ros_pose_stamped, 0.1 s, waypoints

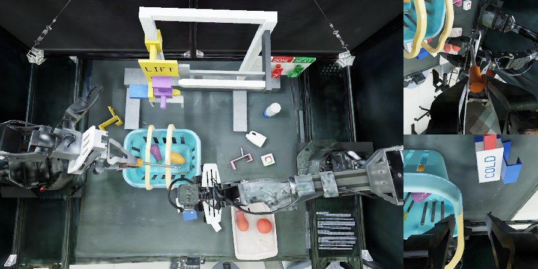R -68 1 172, -8 59 -80, -100 -4 6, 39. L 18 144 363, -10 -79 -60, 32 -60 73, 16. Camera 1 -1 899, 14 -3 -99, 0 -100 3
right_pose: {position: {x: -0.0681, y: 0.0012, z: 0.1725}, orientation: {x: -0.679, y: 0.663, z: 0.247, w: 0.194}}
right_gripper: {position: 0.0389}
left_pose: {position: {x: 0.0180, y: 0.1444, z: 0.3627}, orientation: {x: 0.886, y: 0.124, z: -0.119, w: 0.430}}
left_gripper: {position: 0.0161}

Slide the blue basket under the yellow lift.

right_pose: {position: {x: -0.0537, y: 0.0156, z: 0.1666}, orientation: {x: -0.680, y: 0.684, z: 0.182, w: 0.191}}
right_gripper: {position: 0.0402}
left_pose: {position: {x: 0.0920, y: 0.2449, z: 0.3091}, orientation: {x: 0.799, y: 0.137, z: -0.127, w: 0.571}}
left_gripper: {position: 0.0000}
